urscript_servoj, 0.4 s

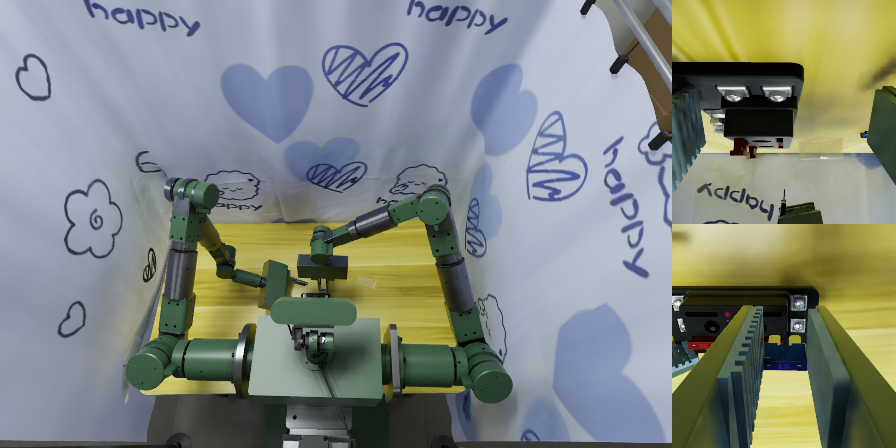R joints -135 -109 161 -100 -34 -55 -89, 290 13 72, -17 1 -99, -1 -100 -1, 18. L joints -35 98 -107 131 -114 45 12, 280 86 22, 0 -80 -60, 100 0 0, 66. Camera -158 -47 1252, 50 2 -86, 3 -100 -1
servoj([-2.3623, -1.8951, 2.8061, -1.7426, -0.5948, -0.9652, -1.5586]) # right
rq_move(202) # right
servoj([-0.6023, 1.7077, -1.8747, 2.2794, -1.9936, 0.7912, 0.2013]) # left
rq_move(59) # left

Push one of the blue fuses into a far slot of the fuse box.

servoj([-2.3548, -1.9182, 2.7838, -1.7321, -0.5652, -0.9450, -1.5827]) # right
rq_move(244) # right
rq_move(58) # left
